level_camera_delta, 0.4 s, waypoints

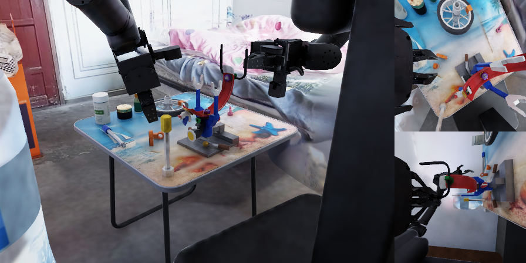R 147 224 990, -75 -2 -66, 66 0 -75, 5. L -131 362 945, 25 97 6, 20 1 -98, 38. Camera 461, 0 40 92, 100 0 0

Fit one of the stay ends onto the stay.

R500500500500500500495 L486530496499504502499
